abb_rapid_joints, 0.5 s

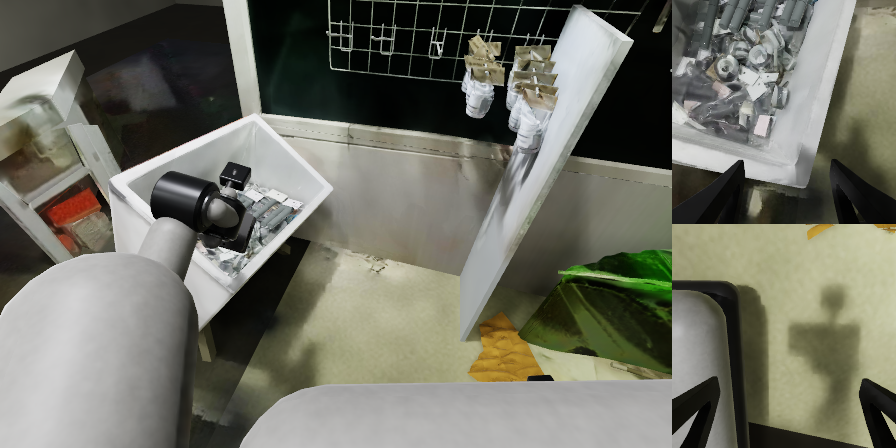R joints 56 32 18 -136 13 69 -3, 189 -301 280, 14 -9 -99, 1 -100 9, 89. L joints 5 33 5 -139 23 89 4, 499 275 549, 55 11 -83, -19 -95 -25, 55. Torso joints 280. Base. Camera 64 64 1012, 70 1 -72, -1 -100 -2
T_ROB_R: MoveAbsJ [55.5,31.6,17.7,-136.4,13.3,68.5,-3.2], vmax, fine, tool0;
T_ROB_R: g_MoveTo 89.3;
T_ROB_L: MoveAbsJ [5.0,33.1,4.9,-138.6,23.0,89.1,3.5], vmax, fine, tool0;
T_ROB_L: g_MoveTo 55.2;
Set_torso [280.0];
Set_base [0.0,0.0,0.0];

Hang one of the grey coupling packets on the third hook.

T_ROB_L: g_MoveTo 56.1;
Set_base [23.2,9.1,-1.4];
